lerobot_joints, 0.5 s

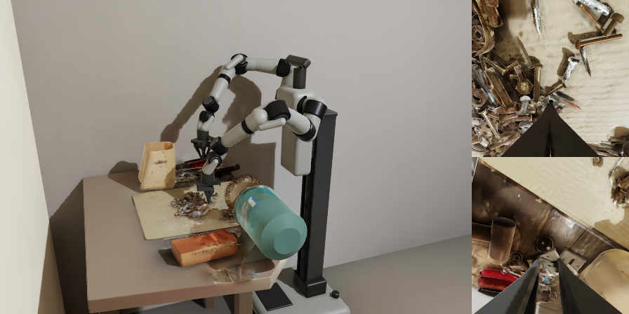R joints -98 28 -106 -88 24 11 -52, 426 -92 132, 0 1 -100, 88 48 0, 21. L joints 56 168 65 -103 58 27 -47, 476 144 18, 0 -1 -100, -99 13 0, 0. Camera 918 1698 806, -32 -88 -34, -94 34 0
{"right_j1.pos": -98.0, "right_j2.pos": 27.9, "right_j3.pos": -106.3, "right_j4.pos": -87.6, "right_j5.pos": 23.8, "right_j6.pos": 11.3, "right_j7.pos": -52.1, "right_grip.pos": 23, "left_j1.pos": 55.7, "left_j2.pos": 167.6, "left_j3.pos": 65.1, "left_j4.pos": -102.9, "left_j5.pos": 57.8, "left_j6.pos": 26.7, "left_j7.pos": -46.6, "left_grip.pos": 0}

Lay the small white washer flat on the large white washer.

{"right_j1.pos": -98.0, "right_j2.pos": 27.9, "right_j3.pos": -106.3, "right_j4.pos": -87.6, "right_j5.pos": 23.8, "right_j6.pos": 11.3, "right_j7.pos": -52.1, "right_grip.pos": 24, "left_j1.pos": 57.0, "left_j2.pos": 167.6, "left_j3.pos": 64.7, "left_j4.pos": -102.0, "left_j5.pos": 58.1, "left_j6.pos": 27.0, "left_j7.pos": -45.5, "left_grip.pos": 0}
